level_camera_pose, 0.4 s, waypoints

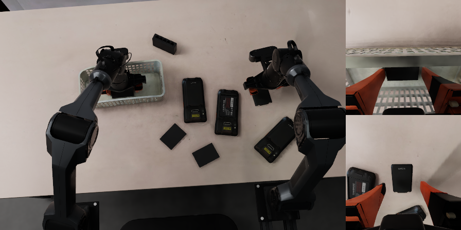R 293 1058 380, 0 100 0, 97 0 25, 81. L -165 1089 384, 0 100 0, 99 0 11, 84. Camera 1105, 0 96 26, 100 0 0
R573765345500600500597500525081 L459772346500600500599500511084

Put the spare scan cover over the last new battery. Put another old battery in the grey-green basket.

R573765345500600500597500525080 L458757346501600504599499512084
